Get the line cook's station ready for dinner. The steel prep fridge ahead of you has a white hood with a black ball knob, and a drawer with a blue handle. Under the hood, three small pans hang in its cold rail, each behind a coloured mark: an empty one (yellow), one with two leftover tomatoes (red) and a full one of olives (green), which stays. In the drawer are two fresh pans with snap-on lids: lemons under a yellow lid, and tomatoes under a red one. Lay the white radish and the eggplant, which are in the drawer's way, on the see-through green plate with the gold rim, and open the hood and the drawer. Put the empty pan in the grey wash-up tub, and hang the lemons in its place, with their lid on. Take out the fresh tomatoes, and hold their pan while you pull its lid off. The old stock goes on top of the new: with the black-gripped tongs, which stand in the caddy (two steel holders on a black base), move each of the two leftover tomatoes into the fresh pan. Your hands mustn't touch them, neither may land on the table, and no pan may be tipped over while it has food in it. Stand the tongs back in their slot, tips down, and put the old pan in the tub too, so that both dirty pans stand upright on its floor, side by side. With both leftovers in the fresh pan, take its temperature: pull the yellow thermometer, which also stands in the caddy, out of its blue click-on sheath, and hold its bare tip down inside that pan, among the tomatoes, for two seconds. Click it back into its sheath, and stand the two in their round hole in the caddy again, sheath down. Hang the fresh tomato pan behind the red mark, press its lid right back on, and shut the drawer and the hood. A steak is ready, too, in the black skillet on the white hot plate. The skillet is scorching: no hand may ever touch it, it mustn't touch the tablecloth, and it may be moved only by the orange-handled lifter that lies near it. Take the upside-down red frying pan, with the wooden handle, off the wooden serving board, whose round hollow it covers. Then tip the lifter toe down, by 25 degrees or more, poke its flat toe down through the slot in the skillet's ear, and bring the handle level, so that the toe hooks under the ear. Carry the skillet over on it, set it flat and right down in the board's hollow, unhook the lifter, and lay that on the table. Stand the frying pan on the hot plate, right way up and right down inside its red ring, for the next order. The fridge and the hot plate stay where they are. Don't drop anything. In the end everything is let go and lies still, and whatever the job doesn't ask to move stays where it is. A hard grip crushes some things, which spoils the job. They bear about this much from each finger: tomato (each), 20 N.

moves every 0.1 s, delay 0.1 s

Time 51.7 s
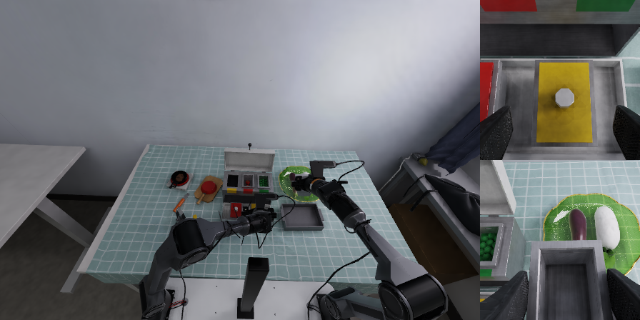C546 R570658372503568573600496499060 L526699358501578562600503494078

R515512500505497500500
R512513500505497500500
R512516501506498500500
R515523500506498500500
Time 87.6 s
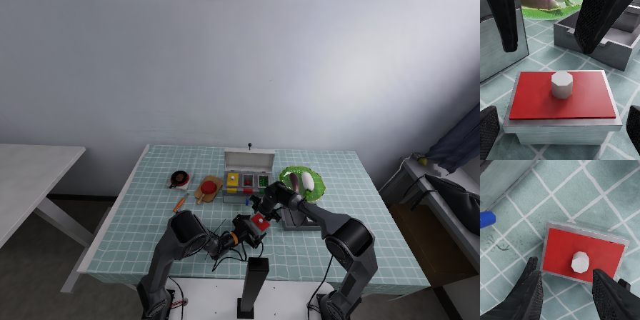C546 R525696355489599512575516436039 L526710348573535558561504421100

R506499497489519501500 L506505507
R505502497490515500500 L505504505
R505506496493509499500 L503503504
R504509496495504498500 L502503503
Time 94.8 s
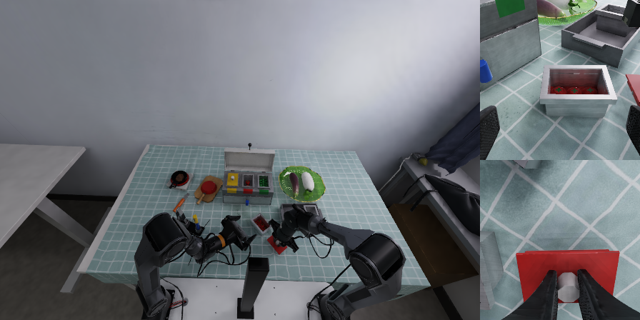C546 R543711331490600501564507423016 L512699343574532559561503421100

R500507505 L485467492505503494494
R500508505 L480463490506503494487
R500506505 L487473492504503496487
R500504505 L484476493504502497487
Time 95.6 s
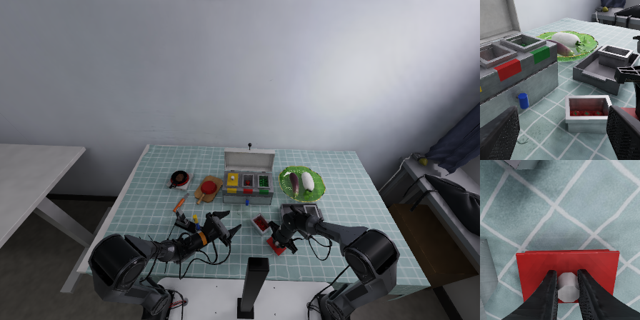C546 R543714331490600501564507423016 L498681341576518562562506422063

R501501504 L471486496504496499494
R500501505 L463484498505493500500
R500500505 L475489497503496500500
R500500505 L475492498503495501500
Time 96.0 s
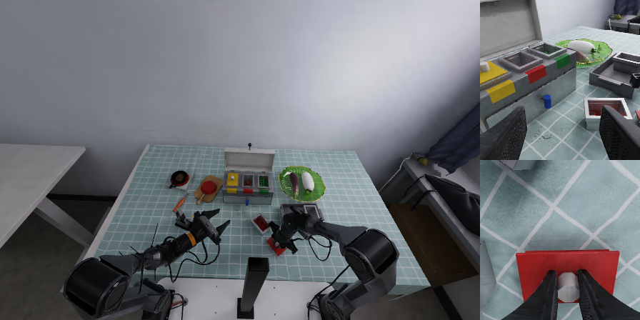C546 R543714331490600501564507423016 L488676342571515569568509427057

R500500504 L469493499503492502500
R500500503 L462493500504489503500
R499499502 L460493500504488504500
L460494501504487504500
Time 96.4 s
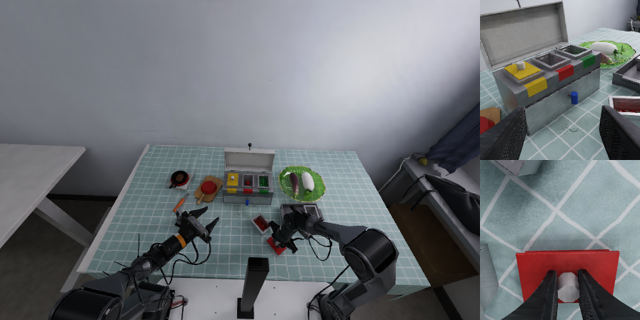C546 R544715332490599502564508423016 L475674343561513578577514437057

L466495500503488504500
L466495500503488505500
L463495501503486507500
L469496500502488506500
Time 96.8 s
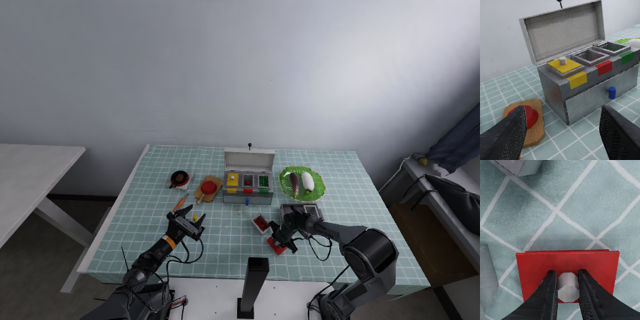C546 R544715332490599502564508423016 L462671345546512588585522452057

L468498500500488506500
L464499501499487507500
L468500501499489506500
L469505502495490505500
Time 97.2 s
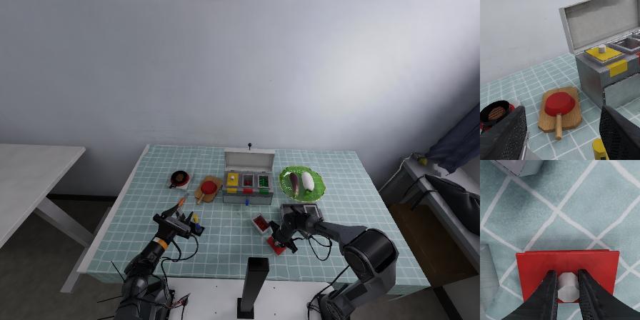C546 R543714332490599502563508423016 L449672346530515594590528467057

L468510503491491504500
L475508502491494503500
L481519502486497499500
L484529502482499496500
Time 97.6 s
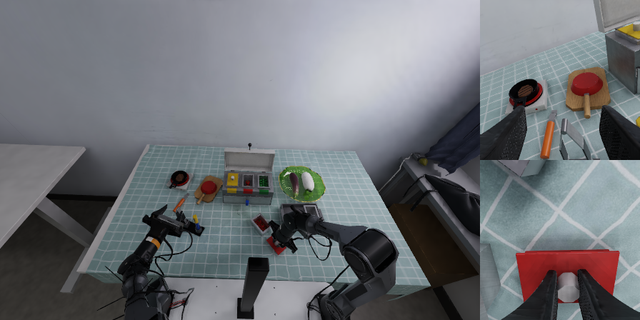C546 R543714332490599502563508423016 L440674347521524595592529473057

L489537501479502493500
L494536500479503493500
L498526500485503495500
L499522500487503495500
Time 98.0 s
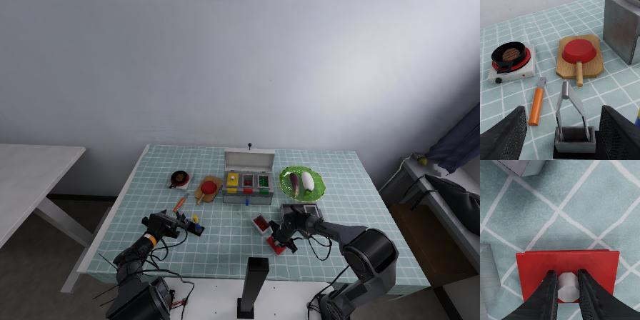C546 R543714332490599502563508423016 L437685346524543587593516466057

L500520500489504495500
L501518500490504496500
L501515500491504496500
L501512501493503497500
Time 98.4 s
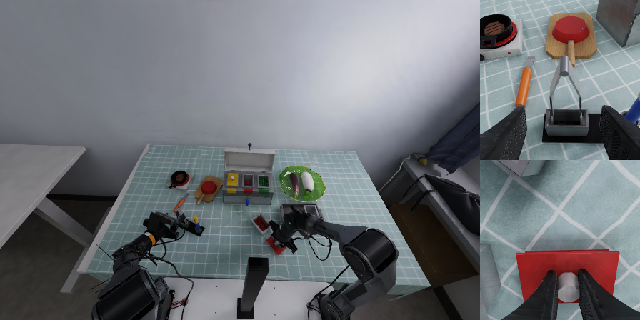C546 R543714332490599502563508423016 L437691346529551581592507462057

L502509503496502498500
L503507505
L503505507
L502504509
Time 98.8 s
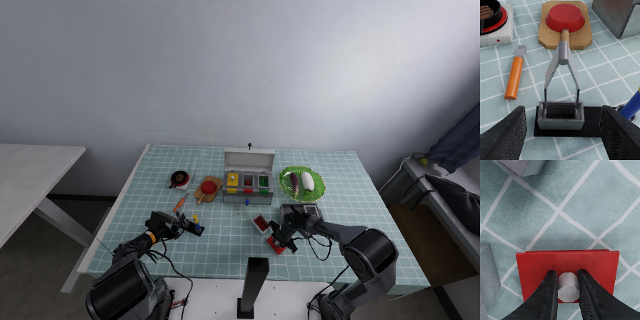C546 R543714332490599502563508423016 L438694346532554578592503461057

L502504508
L501502505
L500500503
L500500502
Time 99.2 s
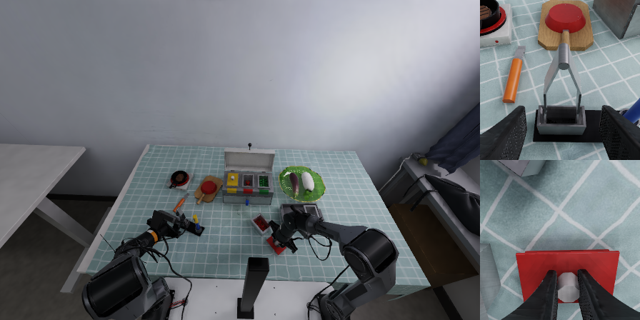C546 R543714332490599502563508423016 L438695348531554578592503461057

L500500502
L500500502
hold
hold
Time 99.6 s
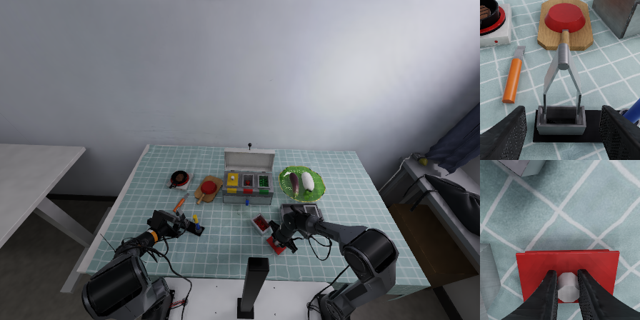C546 R543714332490599502563508423016 L438695348532554578592503460057

hold
hold
hold
R500500500500500500521
R500500500500500500521
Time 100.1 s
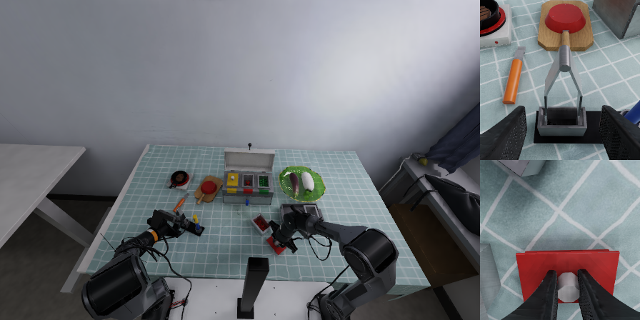C546 R543714332490599502563508423021 L438695348532554578592503460057

R502486500500500500514 L504507510500501501500
R504471499 L508514520
R504474499 L505512517
R507483498504494497500 L502509514
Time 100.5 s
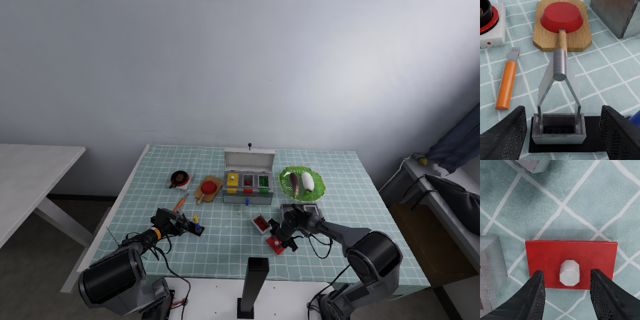C546 R543709332489599502564509423035 L441699352533555577591504459057

R510492498509487495500 L503507513501500501500
R512494498512482493500 L503506510
R513496496513480492500 L502504508
R513497498514479493500 L501501504
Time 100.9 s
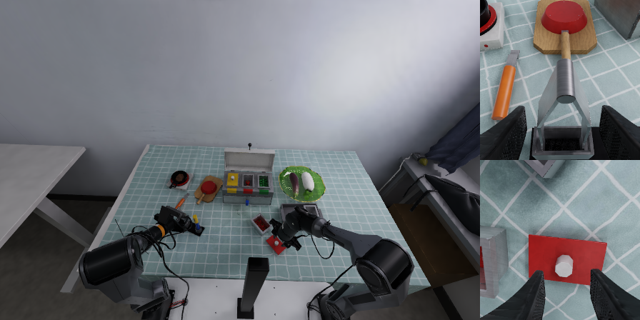C546 R545706331494599510575511434035 L442701355532555577591505459057

R513497499514478493500
R512497499514478493500
R511496499514478493500
R511496499514478493500 L501500500501500500494
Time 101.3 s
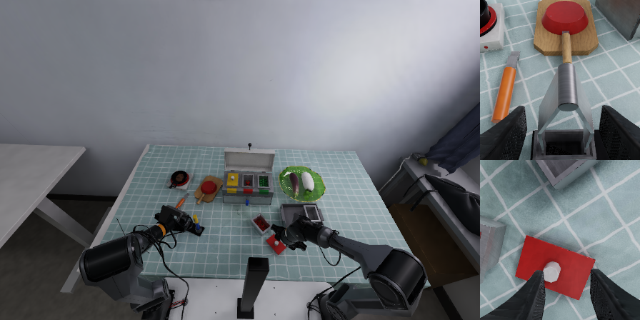C546 R549705331498597523588513455035 L442701356532555577591505459057

R511496499513478493500 L500500500501500500494
R511496499513478493500 L500497499501500500487
R510496499514478493500 L500495499500500499487
R510496499514478493500 L500495499500500499487
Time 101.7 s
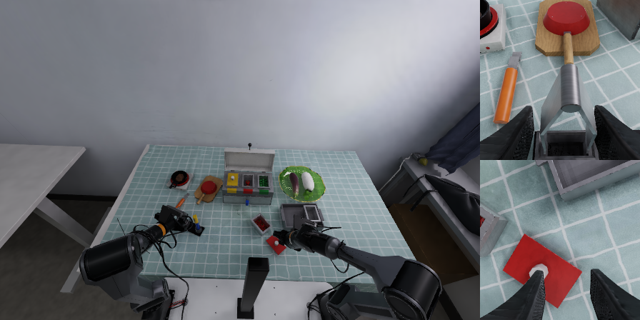C546 R552704330498593536597511477035 L442701356532554578591505459040

R510496499514478493500 L500496499500500499487
R509496499513478493500 L499497500501500500491
R509497498513478493500 L499497500
R506498499510484495500 L499497500
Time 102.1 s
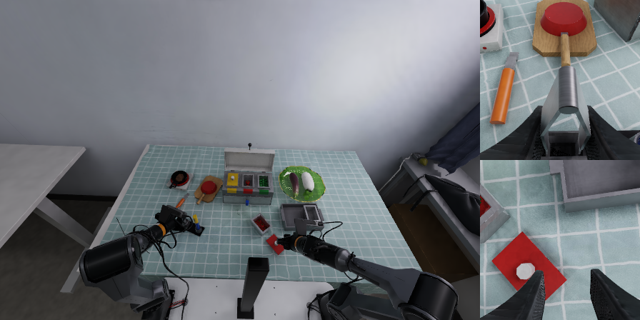C546 R555703330495588547600505501035 L442701356533554577591504459028

R506498499509485495500 L499497500
R506497499510484495500 L499497500
R506497498509486496500 L499498500
R504498498506490497500 L500499499
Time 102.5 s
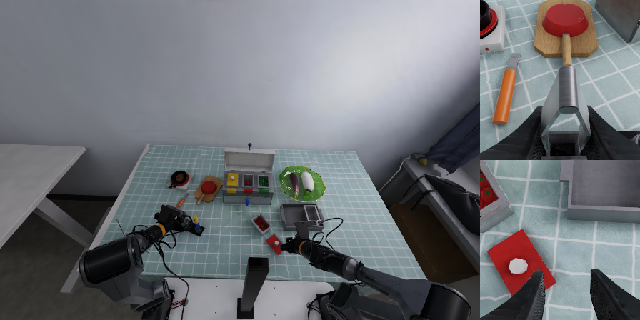C546 R557702329492583555599499516035 L442700356532554578591504459028

R503499499503495498500
R502500500501497499500
R503501500
R502501499
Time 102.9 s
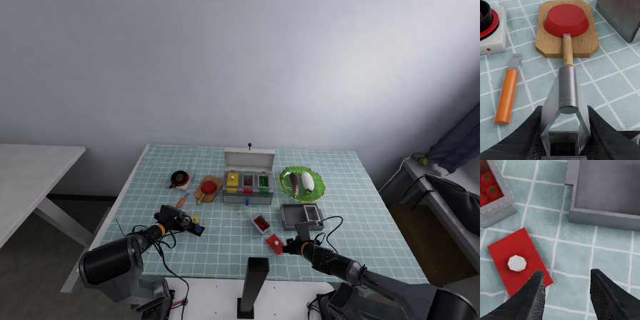C546 R557702329491582556598497520035 L441700356532554578591505459028

R502501498
R502501499
hold
hold
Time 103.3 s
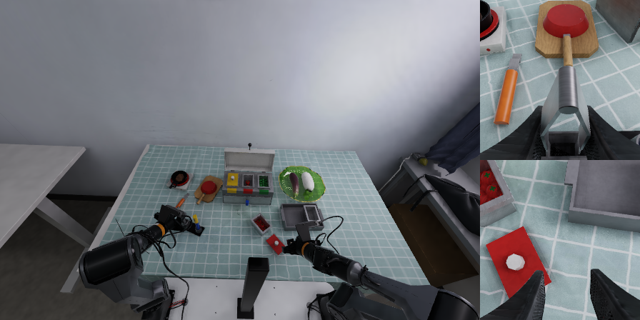C546 R558702329490582556598497521035 L441700356532554578591505459028

hold
hold
L501492500
L501485501
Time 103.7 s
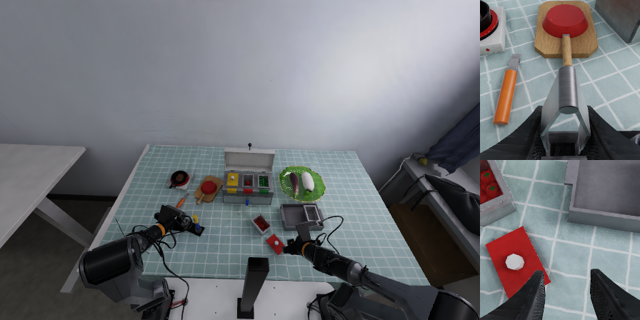C546 R558702329490582556598497521035 L442699356533553578591505459028

L500480501
L498477503
L497475503
L497473503
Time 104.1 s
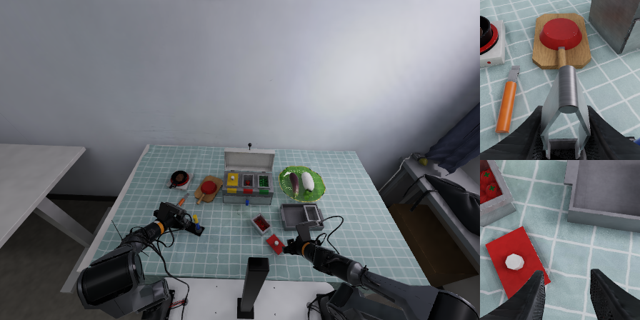C546 R558702329490582556598497521035 L443692356534553578591505458028

L513470511498496500500
L529467520498493501500
L540464526501490500500
L541462529505487499500
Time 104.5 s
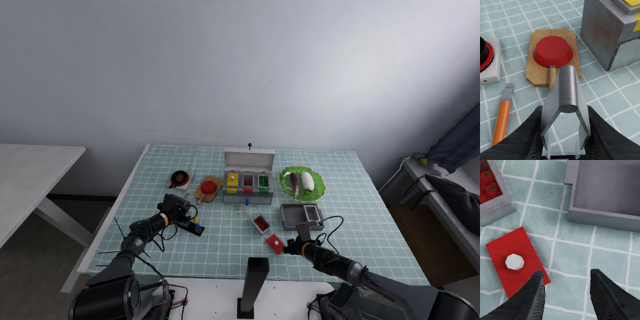C546 R558702329490582556598497521035 L453682360532554578591505459028

L541462530508487499500
L523473522506489499500
L506486514503491499500
L496497507500493499500
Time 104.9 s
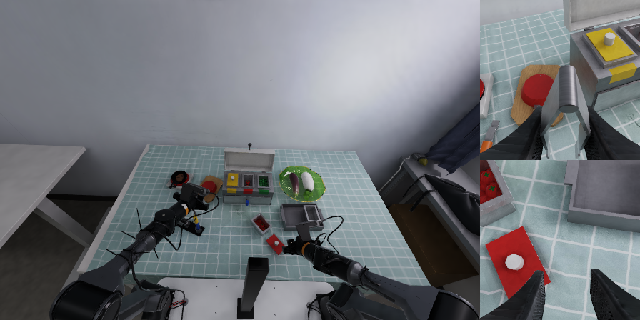C546 R558702329490582556598497521035 L465672366527548583594507466028

L496500505500495500500
L497499505500496499500
L497499505500497499500
L497499504
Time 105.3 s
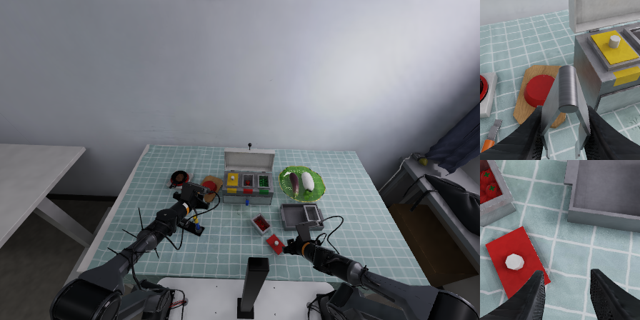C546 R558702329490582556598497521035 L464672366525548584595507468028

L498499503
L499499502
hold
hold
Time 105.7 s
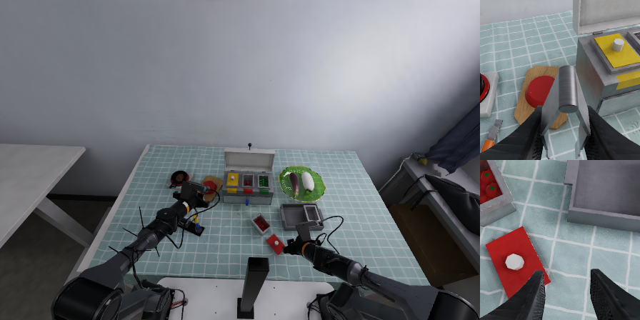C546 R558702329490582556598497521035 L464672367524548584595506470028

hold
hold
L507494504500498502500
L515487508501497503500
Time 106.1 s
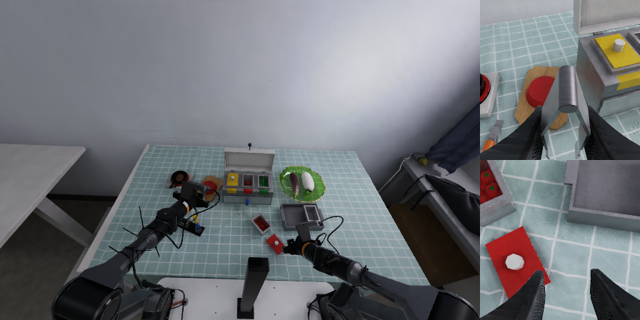C546 R558702329490582556598497521035 L464672368523548585595507470028

L524482512498496502500
L529482514494496500500
L533484515491496498500
L524491509493497498500
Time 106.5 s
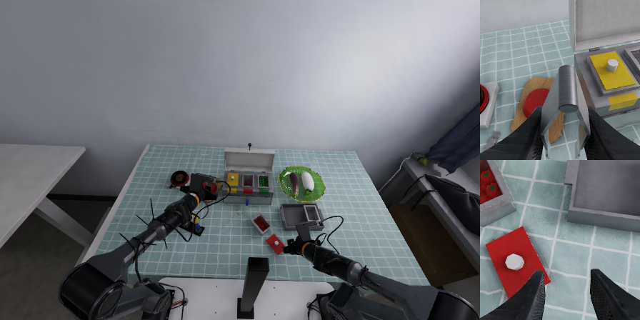C546 R558702329490582556598497521035 L473665373517551584597507476028

L526493509496497499500
L530493513498496499500
L535491517500495499500
L537491519501495499500
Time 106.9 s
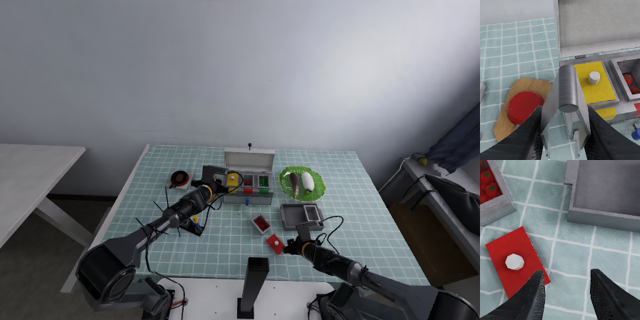C546 R558702329490582556598497521035 L483663377514555582598505480028

L537494519501495499500
L537495519501495500500
L537497519501495500500
L538498520501495500500
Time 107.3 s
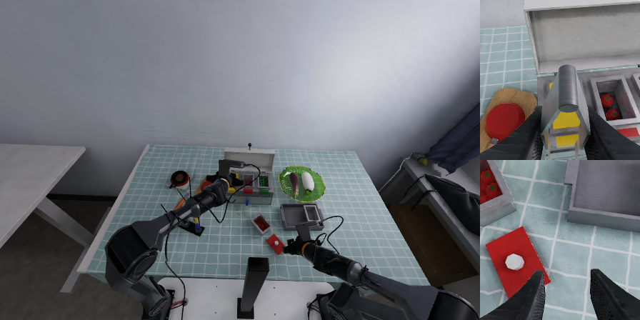C546 R558702329490582556598497521035 L497662383510555583599504486028

L537498519501495500500
L534498518502496500500
L529498515502496500500
L524497512501497500500
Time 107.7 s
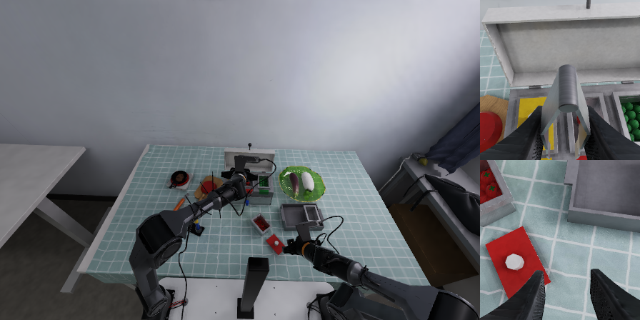C546 R558702329490582556598497521035 L509663389505555583599505491028

L519497510501497500500
L515496507
L513498505
L510498503
